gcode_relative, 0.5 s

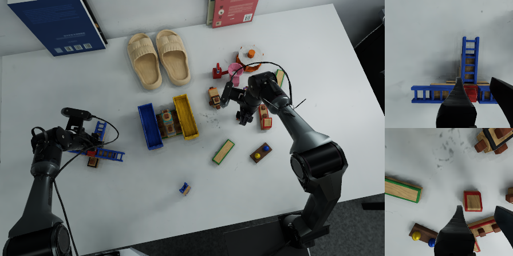R 401 -232 61, 2 1 -100, 85 -53 1, 51. L 396 296 87, 25 -11 -96, -37 -93 0, 47. Camera 118 13 930, 29 -6 -96, -19 -98 0

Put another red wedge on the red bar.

T1 G91 G1 X0.3 Y0.4 Z-2.0 A0.0 B0.1 C-0.3 S52.3
T2 G91 G1 X0.0 Y0.0 Z0.0 A0.0 B0.0 C0.0 S47.5
